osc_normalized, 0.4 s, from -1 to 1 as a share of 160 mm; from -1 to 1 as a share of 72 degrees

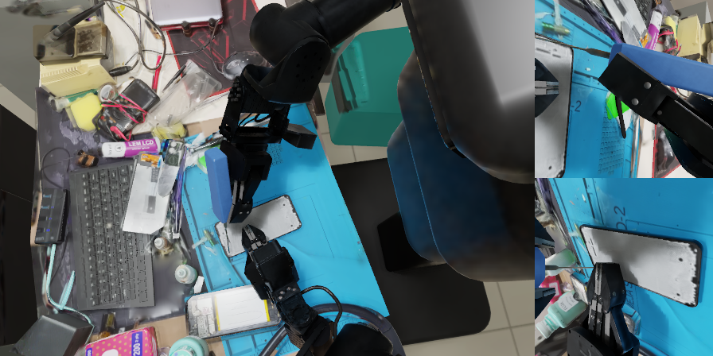R 265 -63 89, 39 69 -61, -44 72 54, 39. L 237 -21 26, 30 -81 -51, -94 -34 -2, 1. Camera 223 97 840, -4 -26 -96, -99 16 0

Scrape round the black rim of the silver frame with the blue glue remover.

[-0.006, -0.004, -0.026, 0.000, 0.000, 0.000, 1.00, 0.000, 0.000, 0.000, 0.002, -0.003, 0.001, 0.97]
